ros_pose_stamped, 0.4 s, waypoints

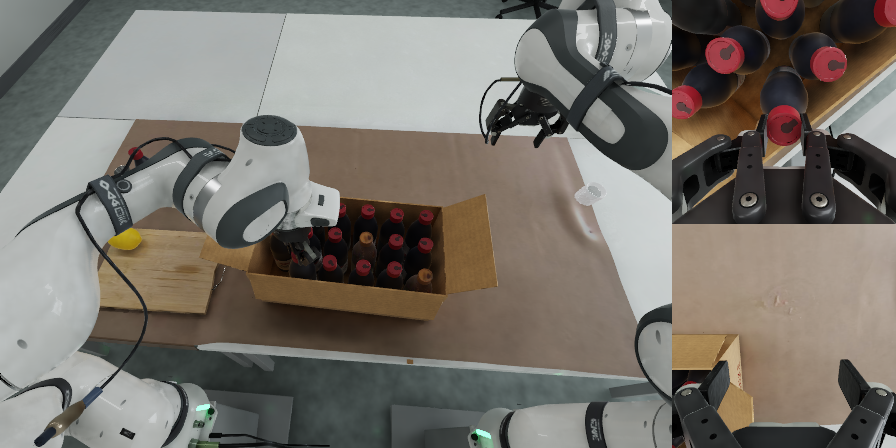R 550 -347 332, 0 -1 -100, -4 -100 1, 88. L 300 108 234, -2 1 -100, -72 -69 1, 32. Camera -7 -3 871, 52 5 -85, 7 -100 -1
right_pose: {position: {x: 0.5504, y: -0.3470, z: 0.3318}, orientation: {x: 1.000, y: -0.022, z: 0.002, w: 0.007}}
right_gripper: {position: 0.0876}
left_pose: {position: {x: 0.2997, y: 0.1079, z: 0.2336}, orientation: {x: 0.920, y: -0.391, z: -0.012, w: 0.001}}
left_gripper: {position: 0.0316}

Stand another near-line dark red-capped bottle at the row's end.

left_pose: {position: {x: 0.3051, y: 0.1157, z: 0.4146}, orientation: {x: 0.923, y: -0.384, z: 0.001, w: -0.001}}
left_gripper: {position: 0.0002}
